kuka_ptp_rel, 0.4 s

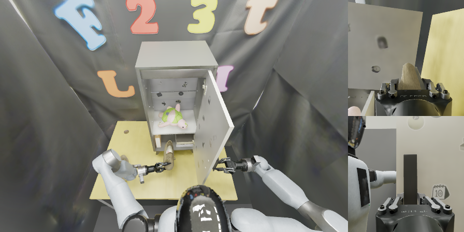R joints -23 -3 -29 114 94 18 -76, 278 -157 498, -7 98 17, 100 7 0, 30. L joints 151 51 -36 -91 20 -14 -75, 413 98 184, 22 -97 -9, -12 6 -99, 54. Camera -40 72 1266, 67 -1 -74, -1 -100 0

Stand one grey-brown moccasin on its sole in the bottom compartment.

R: GRIP(0.0)
L: PTP_REL {A1 3.06, A2 1.12, A3 -5.39, A4 9.78, A5 0.51, A6 -8.39, A7 1.33}
L: GRIP(13.1)
